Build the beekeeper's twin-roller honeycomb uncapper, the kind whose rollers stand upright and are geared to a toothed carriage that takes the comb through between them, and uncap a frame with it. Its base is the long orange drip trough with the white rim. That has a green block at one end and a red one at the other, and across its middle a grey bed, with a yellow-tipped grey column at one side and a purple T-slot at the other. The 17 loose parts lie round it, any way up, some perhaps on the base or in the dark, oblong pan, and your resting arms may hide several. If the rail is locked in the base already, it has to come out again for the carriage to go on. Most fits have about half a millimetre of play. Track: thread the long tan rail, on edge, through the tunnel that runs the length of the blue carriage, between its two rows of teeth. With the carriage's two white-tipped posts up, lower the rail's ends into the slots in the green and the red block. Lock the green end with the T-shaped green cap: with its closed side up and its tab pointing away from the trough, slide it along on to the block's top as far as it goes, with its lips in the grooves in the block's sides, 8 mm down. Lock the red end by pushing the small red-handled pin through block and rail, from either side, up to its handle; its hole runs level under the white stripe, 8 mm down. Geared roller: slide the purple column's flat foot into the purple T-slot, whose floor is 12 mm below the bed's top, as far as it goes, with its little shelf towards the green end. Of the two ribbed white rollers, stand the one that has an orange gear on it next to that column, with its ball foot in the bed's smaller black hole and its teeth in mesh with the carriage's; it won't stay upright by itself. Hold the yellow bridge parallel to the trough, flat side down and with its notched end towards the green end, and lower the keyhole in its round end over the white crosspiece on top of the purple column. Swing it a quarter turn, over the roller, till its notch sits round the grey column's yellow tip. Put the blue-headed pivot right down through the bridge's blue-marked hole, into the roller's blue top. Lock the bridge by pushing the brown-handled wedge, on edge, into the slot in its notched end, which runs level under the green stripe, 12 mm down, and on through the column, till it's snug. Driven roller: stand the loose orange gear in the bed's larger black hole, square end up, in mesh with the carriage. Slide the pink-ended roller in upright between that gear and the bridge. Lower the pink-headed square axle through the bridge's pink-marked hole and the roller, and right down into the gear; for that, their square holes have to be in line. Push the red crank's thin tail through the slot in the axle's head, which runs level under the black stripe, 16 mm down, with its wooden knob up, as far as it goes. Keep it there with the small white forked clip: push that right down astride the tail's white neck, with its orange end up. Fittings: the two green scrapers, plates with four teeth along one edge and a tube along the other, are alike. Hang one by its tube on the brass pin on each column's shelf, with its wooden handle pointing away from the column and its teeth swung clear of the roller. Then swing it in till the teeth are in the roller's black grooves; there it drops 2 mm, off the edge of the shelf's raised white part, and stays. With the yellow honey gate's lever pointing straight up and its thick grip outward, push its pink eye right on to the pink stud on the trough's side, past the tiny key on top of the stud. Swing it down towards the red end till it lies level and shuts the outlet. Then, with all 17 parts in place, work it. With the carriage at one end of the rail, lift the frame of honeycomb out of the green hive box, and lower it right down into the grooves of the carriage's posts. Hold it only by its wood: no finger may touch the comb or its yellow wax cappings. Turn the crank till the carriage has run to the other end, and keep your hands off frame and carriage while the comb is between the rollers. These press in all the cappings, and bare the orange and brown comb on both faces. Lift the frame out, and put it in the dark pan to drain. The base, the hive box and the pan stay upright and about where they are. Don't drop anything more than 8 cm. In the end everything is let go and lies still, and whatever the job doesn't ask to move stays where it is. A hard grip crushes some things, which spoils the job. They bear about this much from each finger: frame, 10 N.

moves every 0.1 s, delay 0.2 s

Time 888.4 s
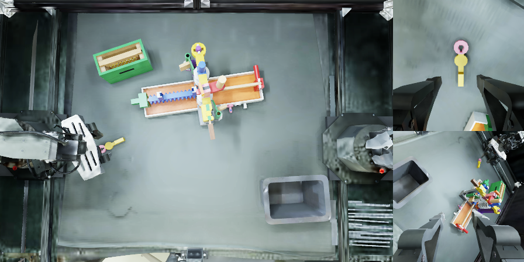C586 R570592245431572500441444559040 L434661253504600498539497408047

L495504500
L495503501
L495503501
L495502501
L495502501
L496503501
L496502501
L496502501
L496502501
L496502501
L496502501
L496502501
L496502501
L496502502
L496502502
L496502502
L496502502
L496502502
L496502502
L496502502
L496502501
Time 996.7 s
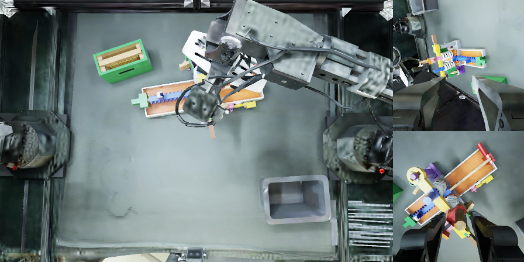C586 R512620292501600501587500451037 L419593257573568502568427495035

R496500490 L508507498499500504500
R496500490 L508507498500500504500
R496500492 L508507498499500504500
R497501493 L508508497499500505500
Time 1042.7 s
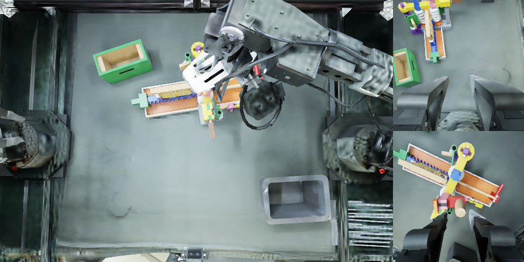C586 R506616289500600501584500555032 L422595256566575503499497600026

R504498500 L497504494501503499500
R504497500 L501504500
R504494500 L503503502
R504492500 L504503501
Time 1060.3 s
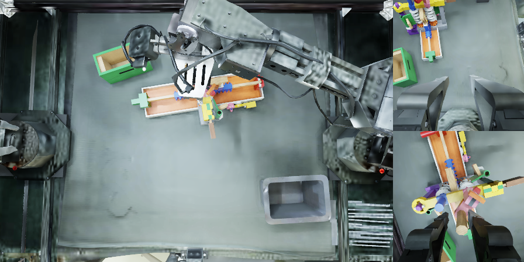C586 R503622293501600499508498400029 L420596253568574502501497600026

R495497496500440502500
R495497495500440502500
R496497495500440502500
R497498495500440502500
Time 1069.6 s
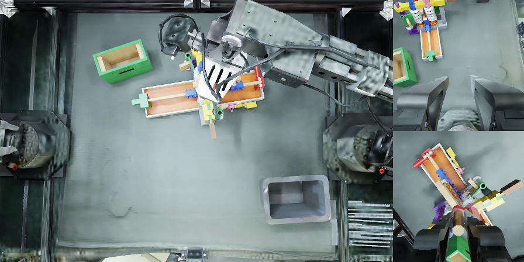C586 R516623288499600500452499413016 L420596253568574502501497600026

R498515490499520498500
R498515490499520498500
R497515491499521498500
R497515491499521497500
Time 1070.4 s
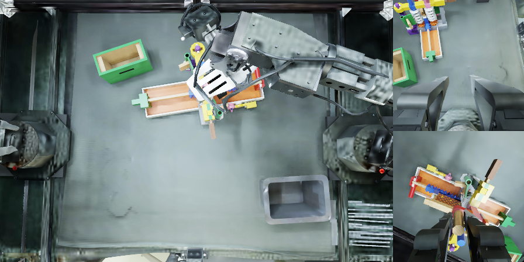C586 R517623282498600499417498444016 L420596253568574502501497600026

R498502503501504500500
R498503504
R498503504
R498503505
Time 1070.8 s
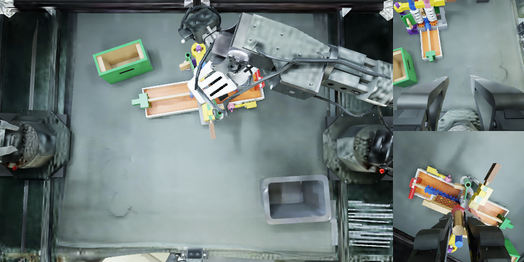C586 R517622281498600498417498444016 L420596253568574502501497600026

R498503505
R498503505
R497503502501509500500
R495505500501516500500
R494506499501520500500
R494508499501521500500
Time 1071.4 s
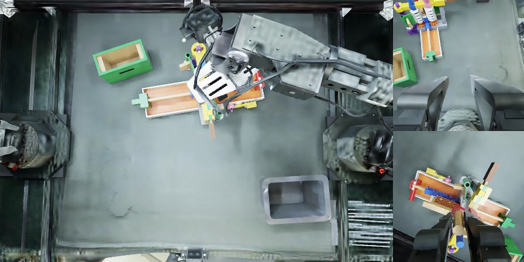C586 R517622280498600498412498452016 L420596253568574502501497600026

R493510499501521500500
R494511499502521500500
R493512500502521500500
R492514499501521500500
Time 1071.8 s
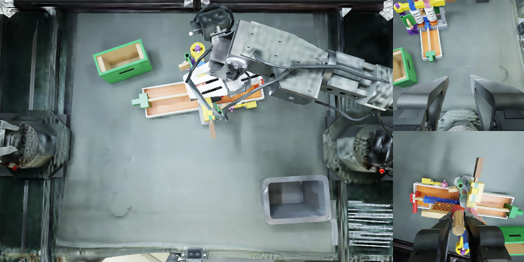C586 R515623277498600499403497477016 L420596253568574502501497600026

R491514500501520500500
R491514501501521499500
R490513502501521499500
R490515502501521499500
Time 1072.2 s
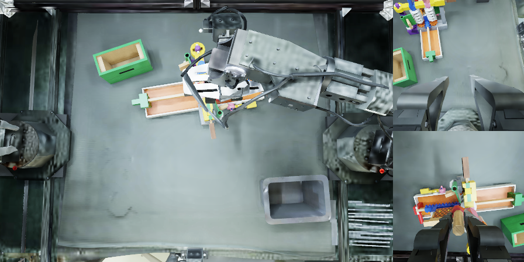C586 R513623274497600500400497503016 L420596253568574502501497600026

R490515503501521499500
R489515504501521499500
R489515505501521498500
R489515505501521498500
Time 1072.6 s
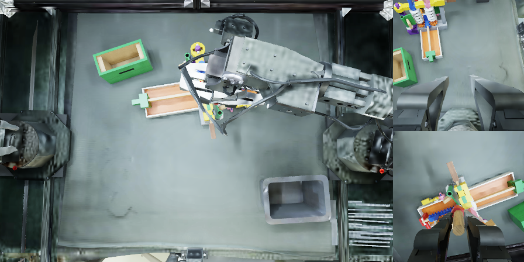C586 R510623272496600500404496529016 L420596253568574502501497600026

R490515507501522498500
R491515507501522497500
R491515508501522497500
R491515508501522497500
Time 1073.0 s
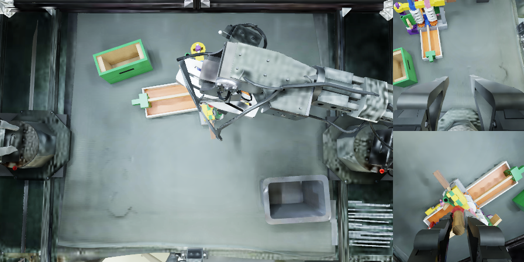C586 R507623271495600500415496553016 L420596253568574502501497600026

R491515509501522498500
R491515509501521498500
R491516510501521497500
R492516511501522497500
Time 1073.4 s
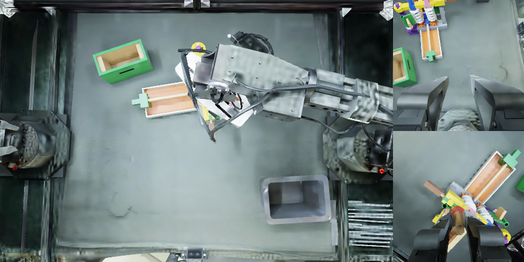C586 R503623270495600500432496573016 L420596253568574502501497600026

R492516511501522497500
R492515511501522497500
R494516511502515497500
R496516511502507497500
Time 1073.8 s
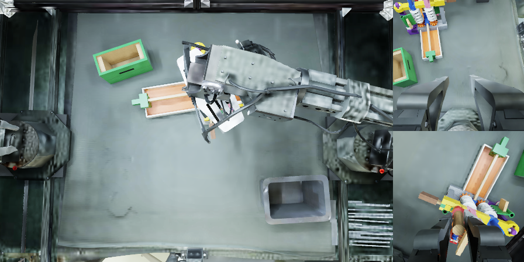C586 R500623271496600501453497588016 L420596253568574502501497600026

R496516510502503497500
R496516510501502497500
R500500500500500500500
R500500500
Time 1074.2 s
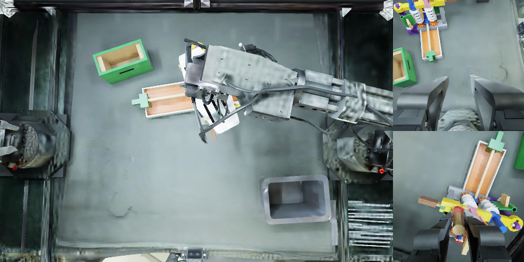C586 R500623271497600501456498590016 L420596253568574502501497600026

R499501502
R499502502
R498502502
R498502502
R498502502
R498502502
R498502502
R499502502
R499501502
R499502502
R499501502
R499501502
R499501502
R499501502
R499501502
R499501502
R499501502
R499501502
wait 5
R499502501500503500500
R498502502500507500500
R497502501500509500500
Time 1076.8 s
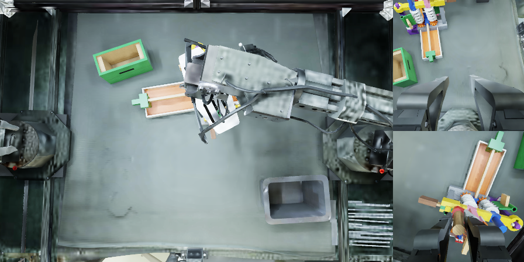C586 R500623271497600501457498590016 L420596253568574502501497600026

R496502502500510500500
R496503502500510500500
R500500500500500500500
R500500500500500500500
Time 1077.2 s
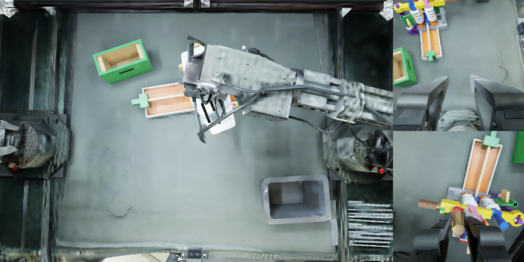C586 R499623272497600501469498595016 L420596253568574502501497600026

hold
hold
hold
hold
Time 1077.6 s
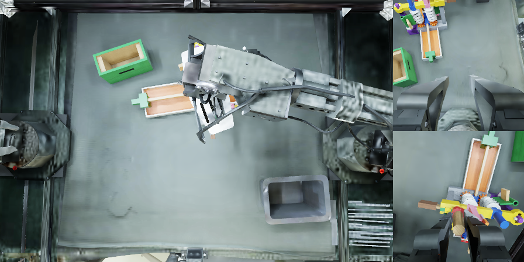C586 R499623272497600501468498595016 L420596253568574502501497600026

R500500500500500500517
R500500500500500500517
R501501500500500499511
R502501499
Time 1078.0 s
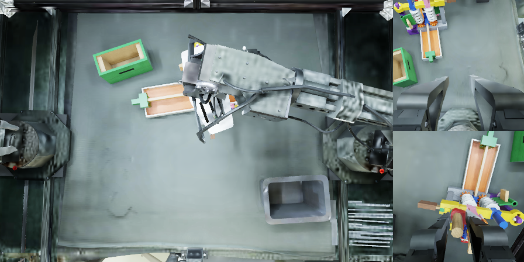C586 R499622272496600502468497595030 L420596253568574502501497600026

R502502499
R502503499
R502503498
R502503499
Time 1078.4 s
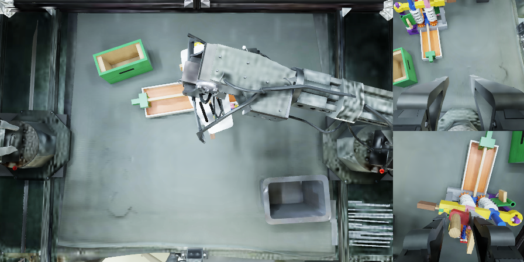C586 R498622272495600502469497595032 L420596253568574502501497600026

R502504499
R502504498
R502504499
R502504498
R502504499
R502504498
R503504498
R502504498
R503504498
R502504498
R503504498
R503504498
R503504498
R503504498
R503504498
R502503499
R502503499
R501503499
R501503499
R501503499
R501503499
R501503499
R501503499
R501503499
R500503499
R501486499
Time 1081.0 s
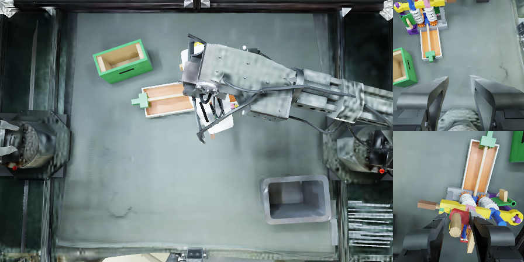C586 R499622272496600502468497595032 L420596253568574502501497600026

R501469499499499500500
R501469498500491501500
R501478497501483501500
R500487496501479501500
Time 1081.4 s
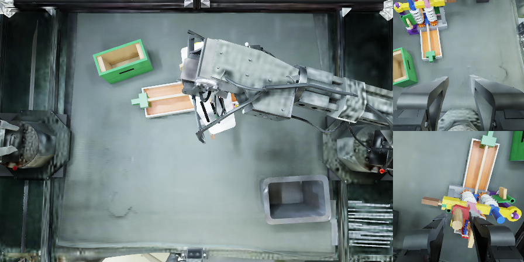C586 R500616271498600501465498594032 L420596253568574502501497600026

R501490495502478501500
R501491495502478501500
R501491496502479501500
R502491496502479501500
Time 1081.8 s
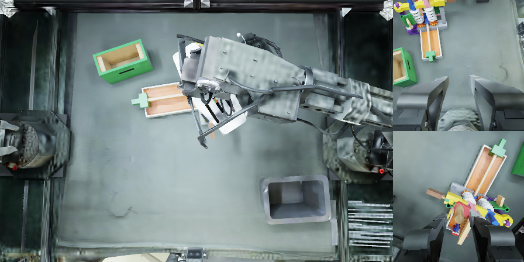C586 R501615269498600502441498581032 L420596253568574502501497600026

R502490496502478502500
R503490496502478501500
R504491496502479501500
R504492497502479501500
